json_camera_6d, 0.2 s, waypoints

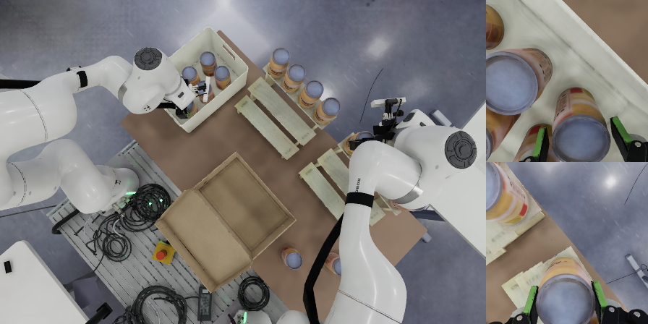R 377 -64 804, -6 -12 99, 99 -16 4, 63. L -217 -220 988, 7 12 99, 6 99 -13, 76. Camera 1033, 1 -13 -99
{"right": {"position": [0.377, -0.064, 0.804], "rotation": [-0.153, -0.979, -0.132, 0.987, -0.159, 0.036], "gripper": 0.063}, "left": {"position": [-0.217, -0.220, 0.988], "rotation": [0.996, -0.072, -0.062, 0.063, 0.990, -0.129], "gripper": 0.076}}

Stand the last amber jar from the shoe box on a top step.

{"right": {"position": [0.377, -0.063, 0.804], "rotation": [-0.153, -0.979, -0.132, 0.987, -0.159, 0.036], "gripper": 0.076}, "left": {"position": [-0.216, -0.219, 0.991], "rotation": [0.994, -0.083, -0.068, 0.073, 0.988, -0.137], "gripper": 0.044}}
